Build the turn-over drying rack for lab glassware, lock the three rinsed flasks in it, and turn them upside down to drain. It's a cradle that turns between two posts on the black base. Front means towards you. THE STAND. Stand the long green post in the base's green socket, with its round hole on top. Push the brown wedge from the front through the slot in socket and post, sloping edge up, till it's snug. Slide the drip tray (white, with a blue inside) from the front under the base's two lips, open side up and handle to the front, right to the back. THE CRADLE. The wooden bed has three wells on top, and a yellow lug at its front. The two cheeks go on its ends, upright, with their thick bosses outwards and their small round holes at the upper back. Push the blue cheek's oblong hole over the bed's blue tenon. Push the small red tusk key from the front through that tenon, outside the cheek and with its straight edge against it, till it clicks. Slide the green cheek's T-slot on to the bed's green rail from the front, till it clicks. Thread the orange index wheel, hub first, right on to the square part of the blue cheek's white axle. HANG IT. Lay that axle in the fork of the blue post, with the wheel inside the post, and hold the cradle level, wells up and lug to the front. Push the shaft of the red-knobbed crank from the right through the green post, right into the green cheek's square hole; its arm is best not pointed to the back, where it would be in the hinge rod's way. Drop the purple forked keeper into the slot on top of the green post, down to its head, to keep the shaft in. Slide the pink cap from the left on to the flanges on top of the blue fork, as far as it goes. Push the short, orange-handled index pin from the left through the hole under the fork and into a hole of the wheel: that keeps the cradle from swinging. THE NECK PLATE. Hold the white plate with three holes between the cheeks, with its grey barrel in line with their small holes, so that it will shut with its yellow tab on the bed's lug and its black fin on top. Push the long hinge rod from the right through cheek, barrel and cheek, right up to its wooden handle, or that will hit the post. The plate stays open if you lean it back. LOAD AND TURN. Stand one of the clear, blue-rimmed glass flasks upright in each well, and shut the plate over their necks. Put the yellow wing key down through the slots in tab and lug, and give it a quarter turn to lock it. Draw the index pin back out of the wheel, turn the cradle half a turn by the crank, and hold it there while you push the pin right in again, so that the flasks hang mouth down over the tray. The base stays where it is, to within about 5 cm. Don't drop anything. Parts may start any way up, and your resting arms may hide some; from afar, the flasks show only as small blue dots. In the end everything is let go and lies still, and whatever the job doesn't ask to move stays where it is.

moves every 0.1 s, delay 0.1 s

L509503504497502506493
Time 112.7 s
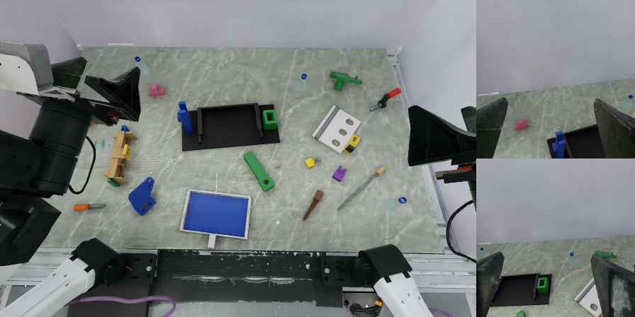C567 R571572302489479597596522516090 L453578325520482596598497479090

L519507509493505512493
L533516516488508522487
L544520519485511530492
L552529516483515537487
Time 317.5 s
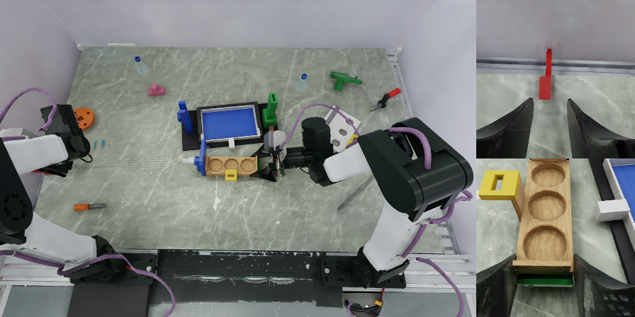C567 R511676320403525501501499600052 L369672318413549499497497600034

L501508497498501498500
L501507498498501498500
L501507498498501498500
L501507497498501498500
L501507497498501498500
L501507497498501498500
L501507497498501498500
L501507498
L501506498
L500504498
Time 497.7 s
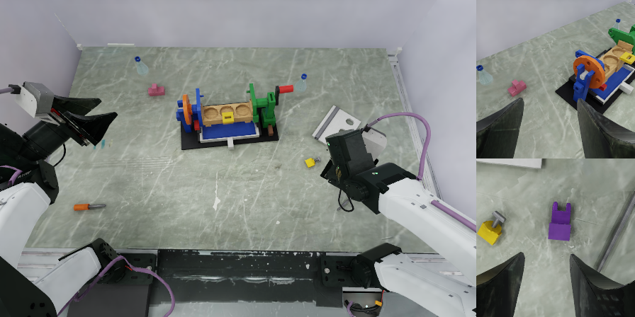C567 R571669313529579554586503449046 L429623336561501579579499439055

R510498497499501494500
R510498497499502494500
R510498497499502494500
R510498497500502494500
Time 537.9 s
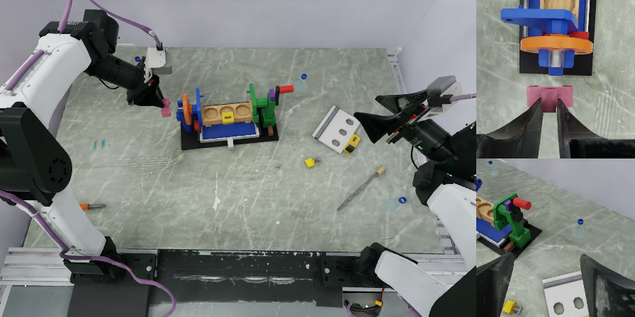C567 R575622338438500578578500562068 L455645353568573510516499401014

L508496500
L507496500501501500490
L508496500
L506497501
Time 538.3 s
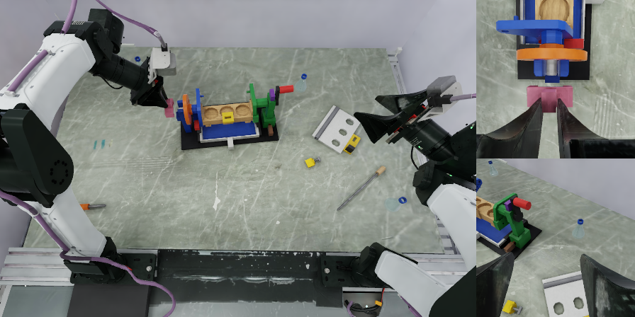C567 R575622338438500578578500562068 L457645352568573509513499401014

L504497501
L501498502
L500499503
L500499503
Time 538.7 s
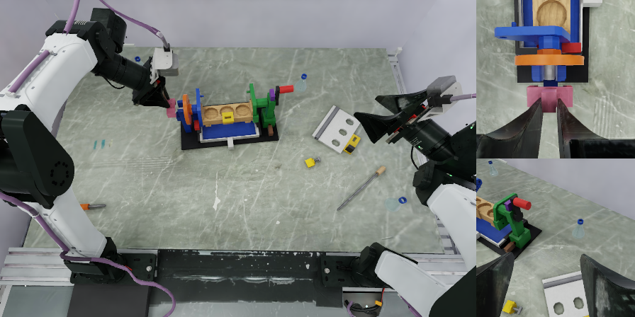C567 R575622338438500578578500562068 L458644352568573508512500401014

L500499503
L500499503
L500499503
L500499503
L500499503
L500499503
L500499503
L500499503
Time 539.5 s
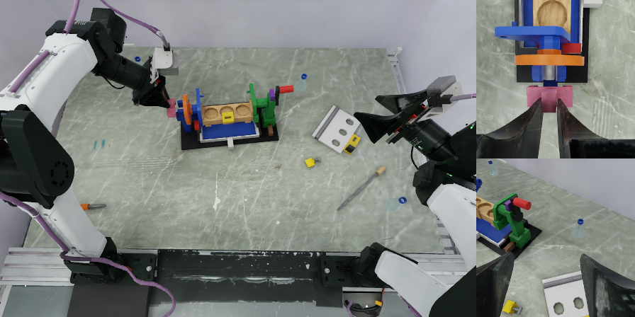C567 R575622338438500578578500562068 L458644352568573508513499401014

L500499502
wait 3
L501499500
L503498500
L503499500
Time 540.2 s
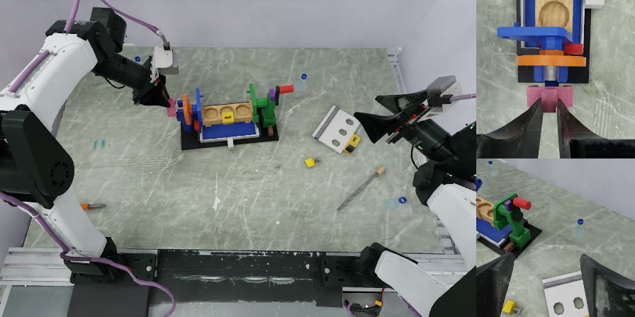C567 R575622338438500578578500562068 L459644352568572509514499401014

L502499500
hold
hold
hold
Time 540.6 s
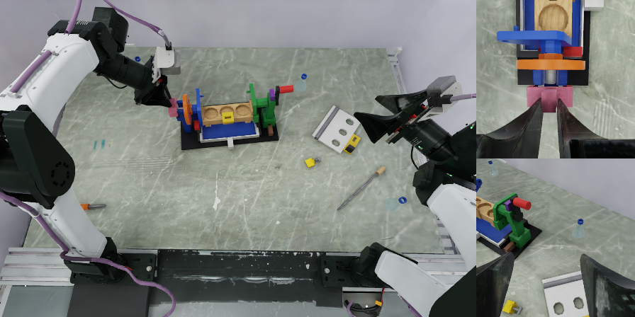C567 R575622338438500578578500562068 L460644352569572509513499401014

hold
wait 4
L501500500
L503500501
L505500501500501500490
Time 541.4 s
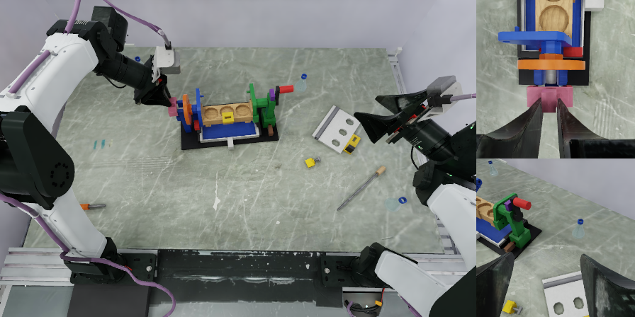C567 R575622338438500578578500562068 L460643352569572509514500401014

L506500502
L504500502
L503500502
L503500502
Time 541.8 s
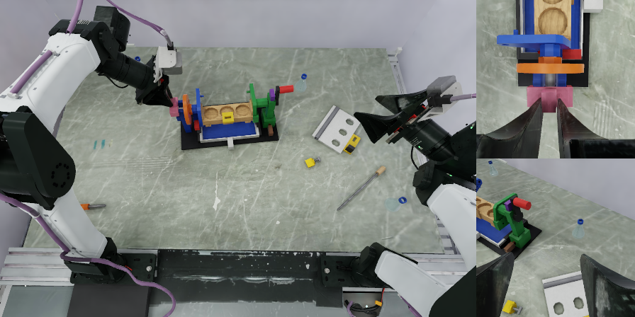C567 R575622338438500578578500562068 L461643352568573509513500401014

L502500502
L502500502
L502500502
L502500502
L502500502
L502499502
L502500502
L502500502
L502500502
L502500502
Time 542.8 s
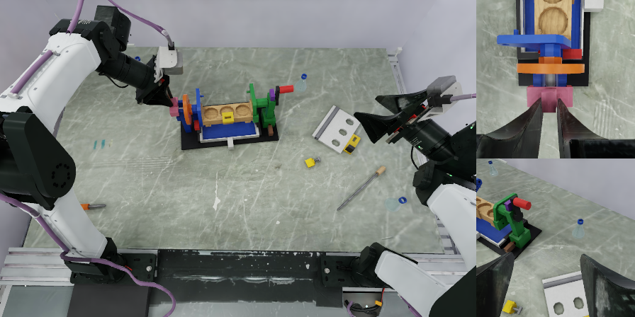C567 R575622338438500578578500562068 L461643352568573509513500401014

L502500502
L502500502
L502500502
L502500502
L502500502
L502500501
L502499501
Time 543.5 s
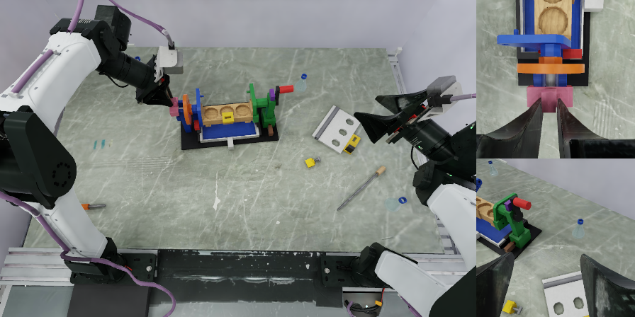C567 R575622338438500578578500562068 L461643352568573509513500401014

L502500501
L502500501
L502499501
L502499501
L502500501
L503500501
L503501500
L503502500
L504503500
L504503500
L504503500
L504503500
L504503500
L504503500
L504503500
L504503500
L503503500
L502502500
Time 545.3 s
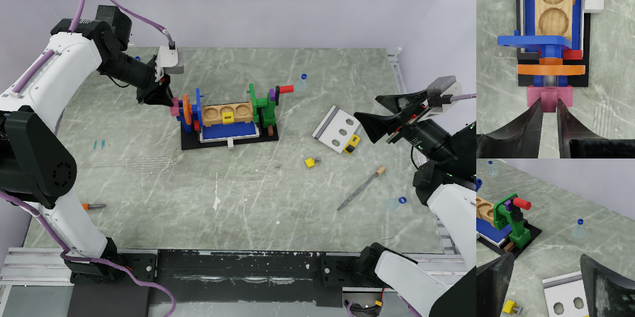C567 R575622338438500578578500562068 L461644352568573509513500401014

hold
L497502499
L496502499
L496501499
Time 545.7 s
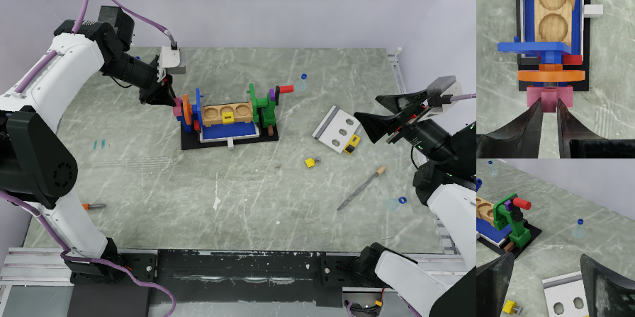C567 R575622338438500578578500562068 L463644353569572509512500401014

L496502499
L495502499
L496502499
L496502499
L495502499
L495502499
L496502499
L496502499
L495502499
L495502499
L495502499
L496502499
L499501499
L501501500
L504500500501500500490
L504500500
hold
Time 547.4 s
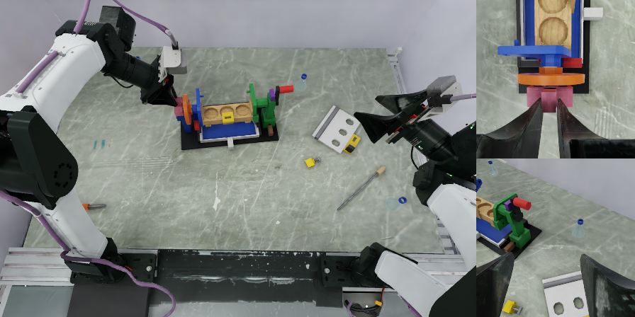C567 R575622338438500578578500562068 L464644353570571509512500401014

hold
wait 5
L500499500500500500490
L500499500500500500540
L500499500500500500540
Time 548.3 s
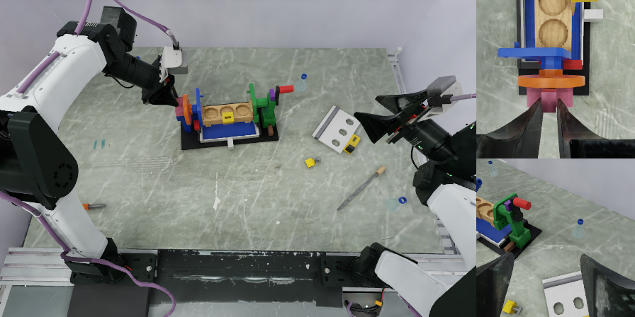C567 R575622338438500578578500562068 L464644353570571509512500401015

L500499500499500500540
L496501496497499501507
L495502494496499502500
L494502494496499502500
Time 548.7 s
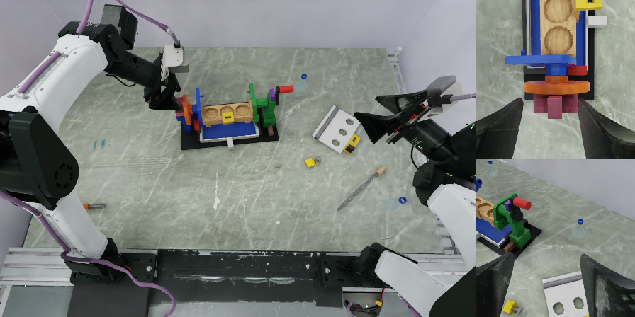C567 R575622338438500578578500562068 L466643354571569511511503401057

L494503493496499502500
L494503493496499502500
L494491494495499503500
L493479493495499503500
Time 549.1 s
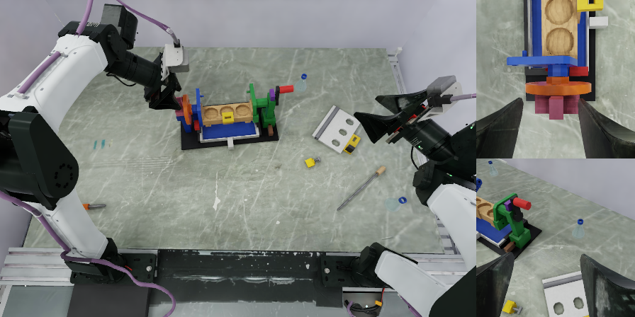C567 R575622338438500578578500562068 L466643355572569511511504401057

L493469493495499503500
L493468490493499503500
L483477484487493504500
L473484480482487506500
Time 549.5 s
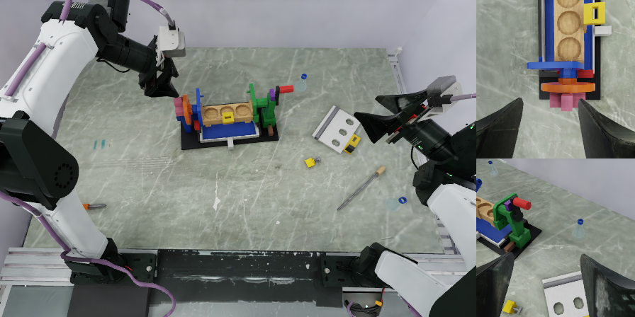C567 R575622338438500578578500562068 L466630357572568515512510401057

L455499470472475507493
L439508463466465509493
L426514459462456510490
L423512455462452510495
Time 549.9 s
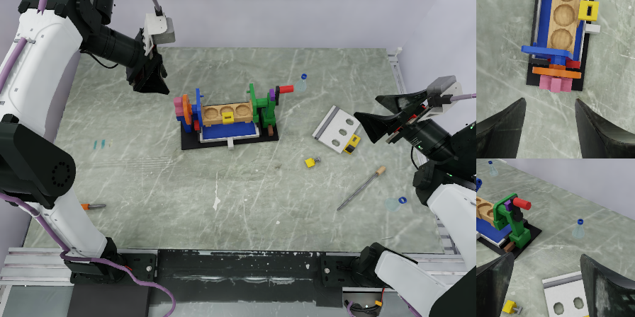C567 R575622338438500578578500562068 L459627353569571516529494405050

L429509453465451509492
L434510453466451508495
L437513455468450507492
L439515458470449507500
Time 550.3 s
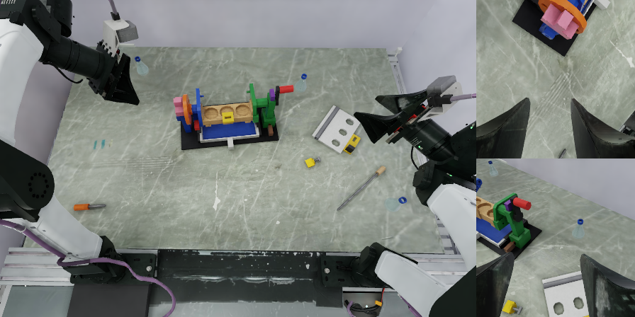C567 R575622338438500578578500562068 L440629345557579523567472431041

L442517456470448507500
L445517455472448507500
L448517454473448507500
L451518452473448506500
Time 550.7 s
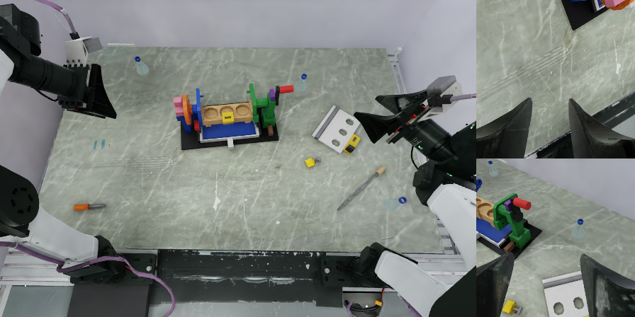C567 R575622338438500578578500562068 L426633335544586527589462476037

L454519452474447506500
L457521451474447505500
L460523450475447505500
L462524449476446505500
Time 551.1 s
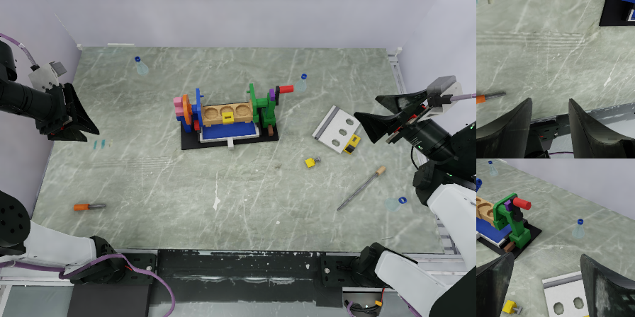C567 R575622338438500578578500562068 L415638324530591526588462528037

L465526448476446505500
L467526448477446505500
L470528448477446506500
L471531447477446506500
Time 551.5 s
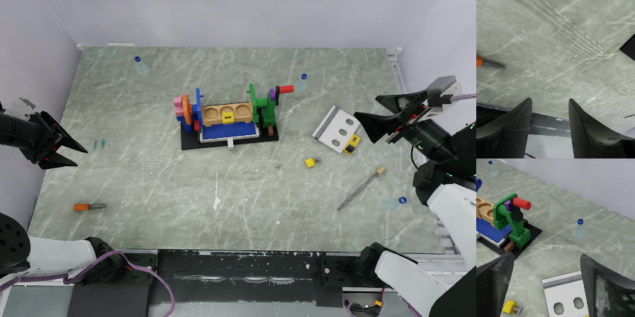C567 R575622338438500578578500562068 L407646313518596522563471572037

L475533447478448506500
L476533448479450506500
L480533452481456506500
L482532456483461506500
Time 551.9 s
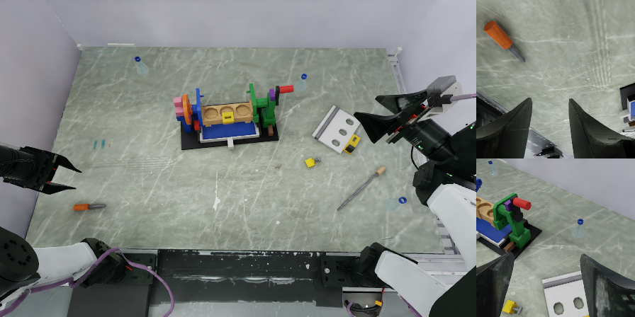C567 R575622338438500578578500562068 L402655301508599515522484596037

L485533464484471504500
L487534471485480503500
L488529478488487502500
L490526481489491502500
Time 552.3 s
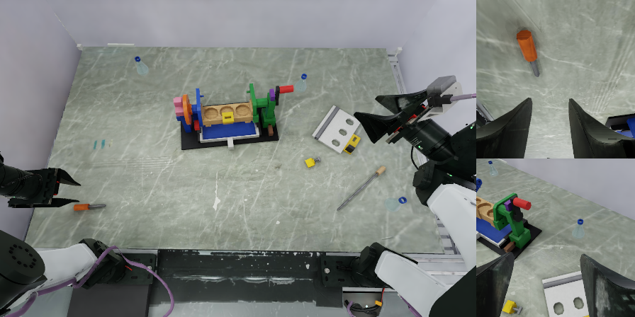C567 R575622338438500578578500562068 L399664296504599510497490599037

L492518481489493502500
L493512481489495502500
L495508480489496501500
L497507478488497500500
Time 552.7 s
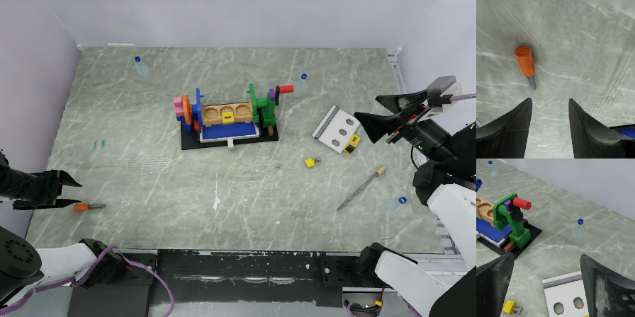C567 R575622338438500578578500562068 L397667297502599511493489599037

L499507477488497499500
L499507476488497499500
L499507476488497499500
L499507476488497499500
L500507476488498499500
L500507476488498499500
L501507478488498499500
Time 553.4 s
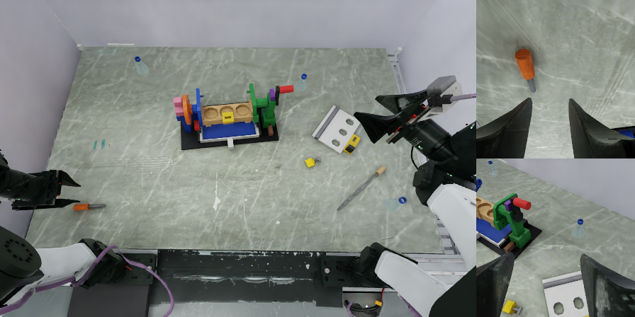C567 R575622338438500578578500562068 L397668297501599511492489599037

L502506480489499499500
L502505480489499499500
L502505481490499498500
L502505481490499498500
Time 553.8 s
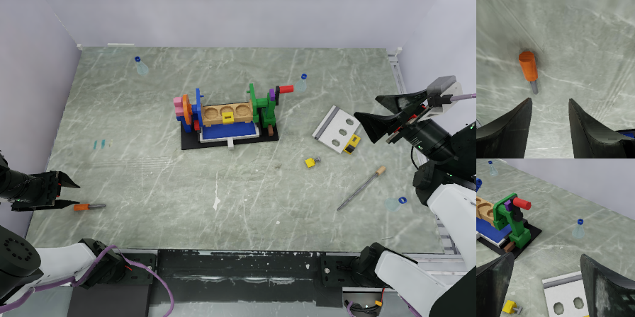C567 R575622338438500578578500562068 L396668296500600510491490599037

L503505481490499498500
L503504481490499499500
L502504481490499499500
L502504481490499499500
L502504482490499499500
L502504482490499499500
L503504482491499499500
L503504482491499499500
L503504482491499499500
L502503482491499499500
L502503482491499499500
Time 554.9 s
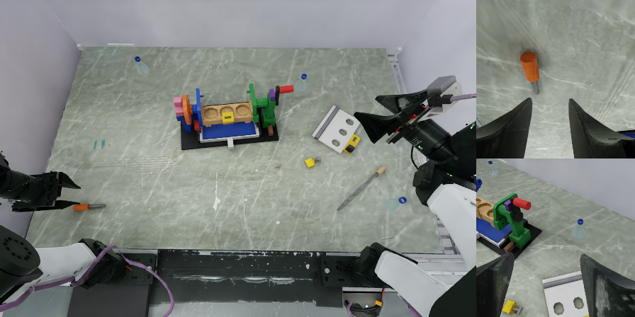C567 R575622338438500578578500562068 L396668296501600509491491599037

L502503484491499499500
L502502485492499499500
L502502486493499499500
L502502486493499498500
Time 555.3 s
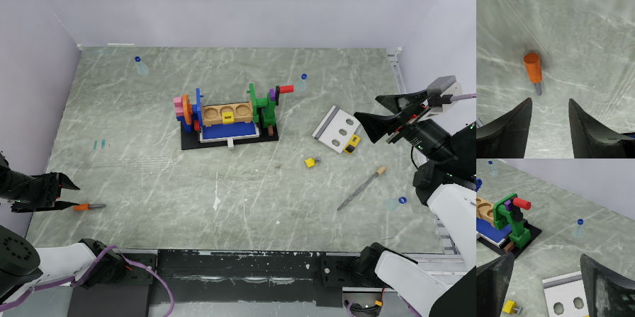C567 R575622338438500578578500562068 L396669295500600507491493599037

L502502487493499498500
L502501481491499499500
L503500477488500500500
L502505478489499500500
L502509482491498500500
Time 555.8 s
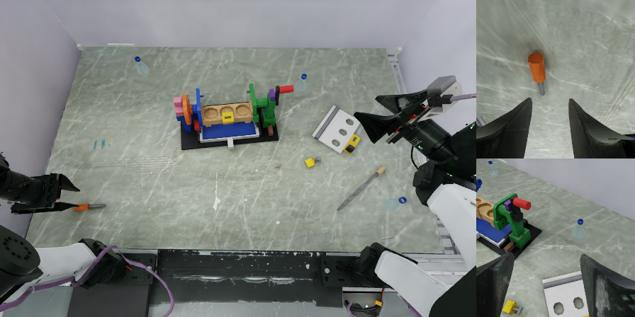C567 R575622338438500578578500562068 L396669294500600505491495599037

L502511486493498500500
L502510488494497500500
L499510492495497501500
L497510494496497501500
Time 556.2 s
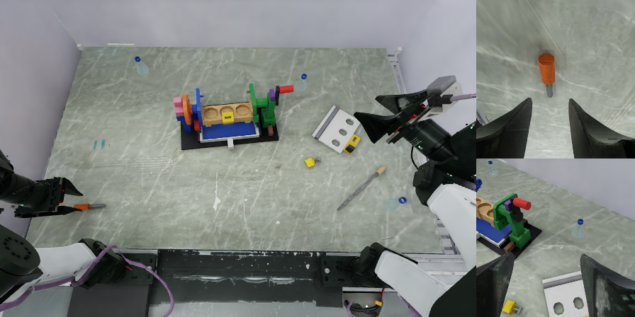C567 R575622338438500578578500562068 L398671291501600502490498599037

L497512496496497501500
L498512496496497501500
L498509495496497501500
L499506494496498501500
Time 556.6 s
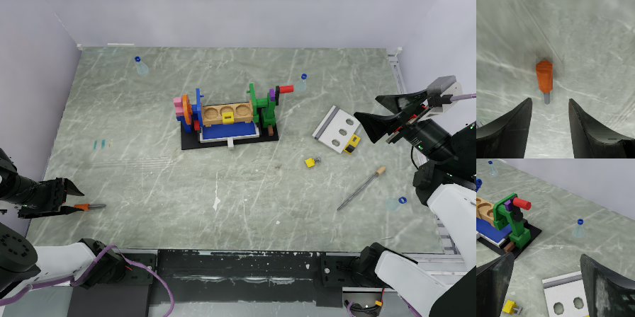C567 R575622338438500578578500562068 L397673292500600503487497599037

L498504493496498501500
L499503493496499500500
L500503492496499500500
L500503492495499500500
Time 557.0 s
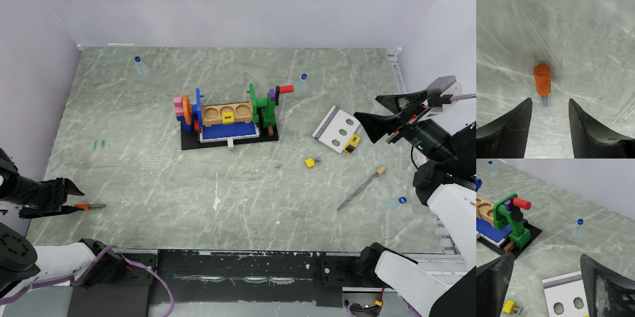C567 R575622338438500578578500562068 L397674293500600504487496599037

L501503492495500500500
L501502492495500500500
L500502492495499500500
L500502492495499500500
L500502492495499500500
L500502492495499500500
L500502492495499500500
L500502492495500500500
L500502492495500500500
L500502492495500500500
L500502492495500500500
L500502492495500500500
L500502492496500500500
L500501493496500500500
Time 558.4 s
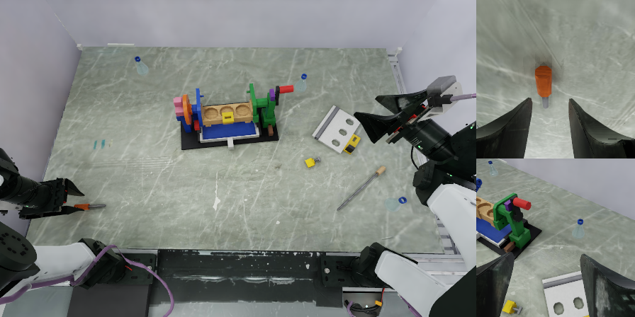C567 R575622338438500578578500562068 L396674292499600502486498599037

L501501495
L501500496
L501500496
L501500497
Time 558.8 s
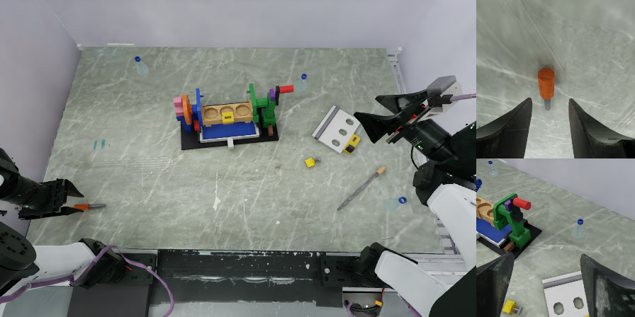C567 R575622338438500578578500562068 L396675292498600501486499599037

L502500497
L502500497
L502500497
L501500497
L501500497
L502500497
L502500497
L502500497
L502500497
L502500497
L501500498
L501500498
hold
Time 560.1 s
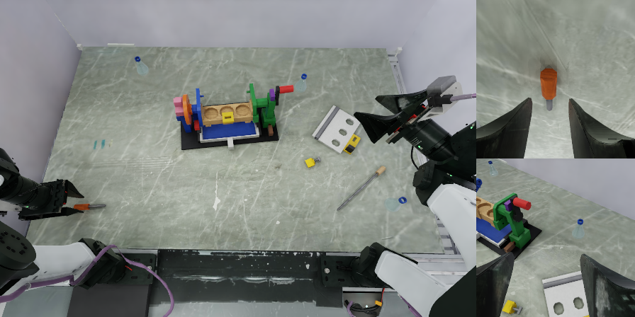C567 R575622338438500578578500562068 L396675291499600500486500599037

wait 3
L500504500500501500500
L499507500500502500500
L499509500501503500500
L499510500501503501500
L497509502502504502500
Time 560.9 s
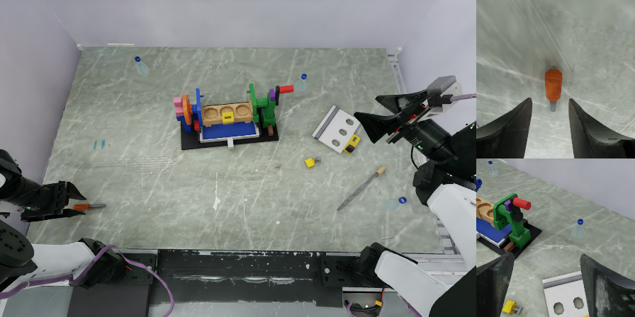C567 R575622338438500578578500562068 L397676290501600498486502599037

L496509503502503502500
L495509504502503502500
L495507504502502502500
L495504504502502502500
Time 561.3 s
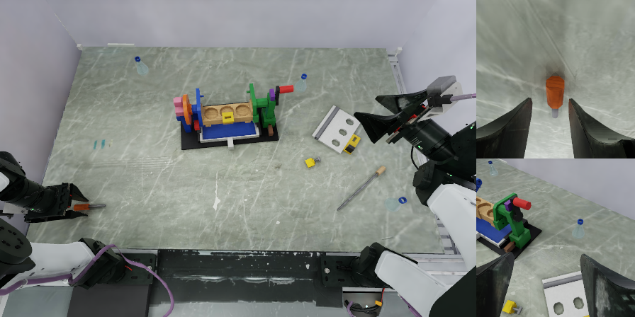C567 R575622338438500578578500562068 L398679290501600498487502599037

L495502504502502502500
L496501503502502502500
L497501503502502502500
L496501503502502502500
L497501503502502502500
L496501503502502502500
L497501503502502502500
L496501503502502502500
L497501503502502502500
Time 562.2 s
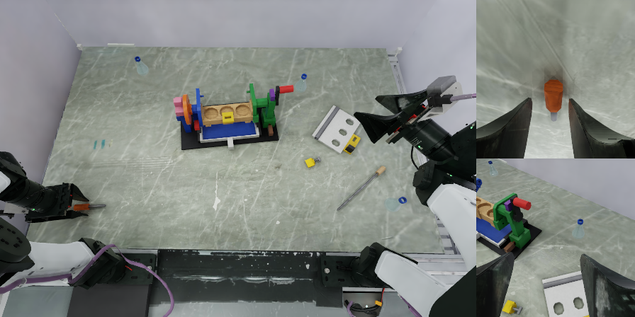C567 R575622338438500578578500562068 L397679290500600498488502599037

L496500503502502502500
L497500503502502502500
L497500503502502502500
L497500503502502502500
L496500502
L496500502
L497500502
L497500503
L497500503
L497500503
L497500503
L497500502
L497500502
L497500502
L498500502
L498500502
L498500502
L497499502
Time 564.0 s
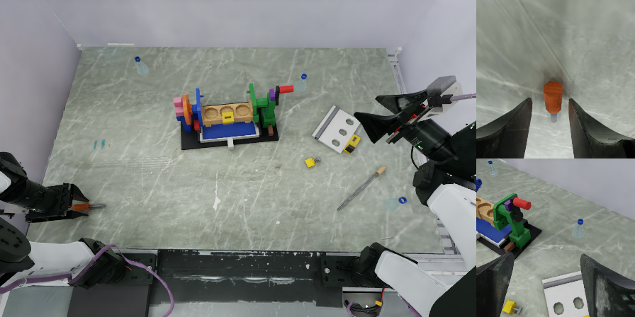C567 R575622338438500578578500562068 L397680290500600499489501599037

L497499503
L497499503
L498499502
L497499502
L498499502
L498499502
L498499502
L498499502
L498499502
L498499502
L498499502
L499499501
hold
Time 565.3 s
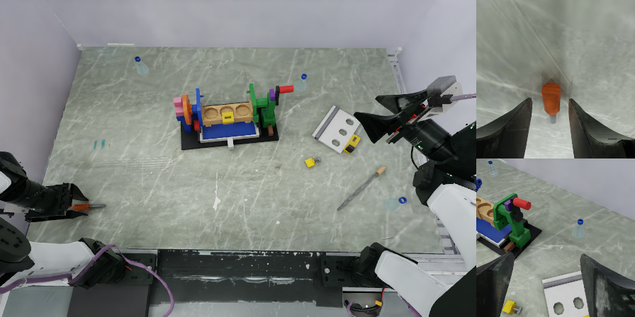C567 R575622338438500578578500562068 L397680290499600499489500599037

L499499501500500500463
L499499501500500500463
L499499501500500500476
L499499501500500500486
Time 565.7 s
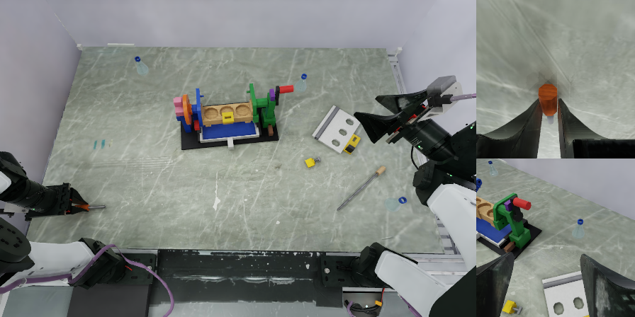C567 R575622338438500578578500562068 L397680290499600499489500599015

L499499501500500500486
L499499501500500500486
hold
hold
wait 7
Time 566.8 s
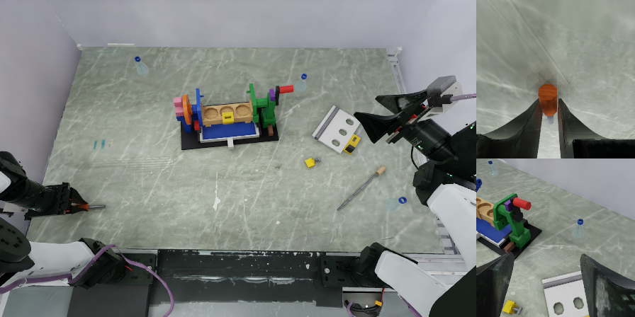C567 R575622338438500578578500562068 L396680291499600500489500599015

hold
hold
L503489498
L505478496
L506467498500500499490
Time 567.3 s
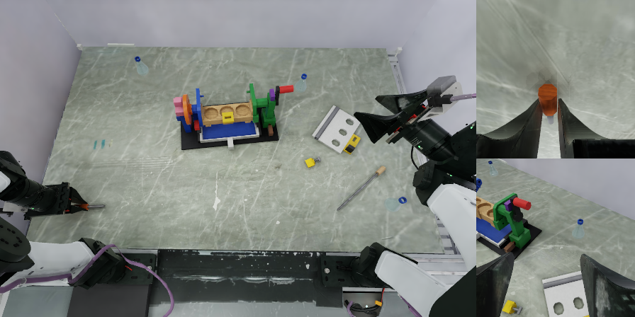C567 R575622338438500578578500562068 L396679291499600500489500599015

L507460499501500499490
L517465514510500499490
L530473527518500498490
L540481546530501498490
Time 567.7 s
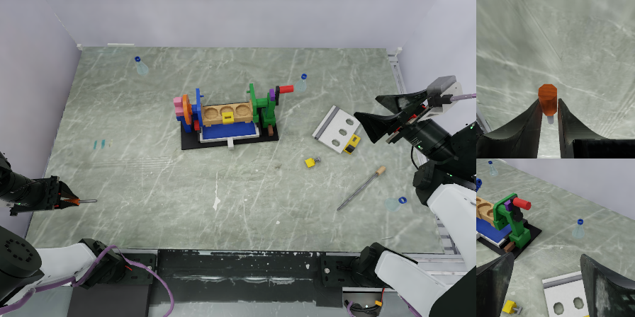C567 R575622338438500578578500562068 L396668293496600504490495599015

L544486560538500498490
L542492570544498498490
L538493580548497499490
L531495581547495500490
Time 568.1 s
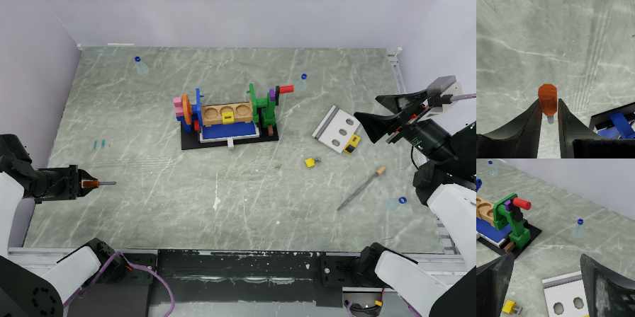C567 R575622338438500578578500562068 L410666306497594534495466594015

L526495581545494501490
L521489577544493502490
L519483574543493503490
L517477568541493503490
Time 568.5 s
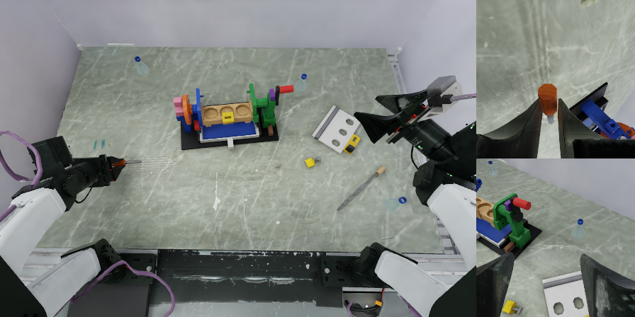C567 R575622338438500578578500562068 L421671323498579562496438579016

L516472564540494503490
L516469557537494503490
L517467550534494502490
L519459545531495501490
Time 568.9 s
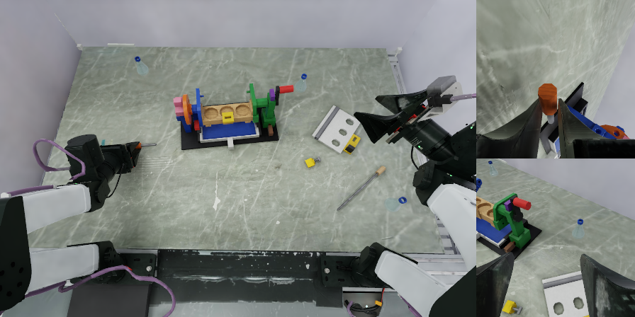C567 R575622338438500578578500562068 L429673337495562578497422562016

L519453542528495500490
L513456533523494500490
L507462528518494500490
L501471518513494499490
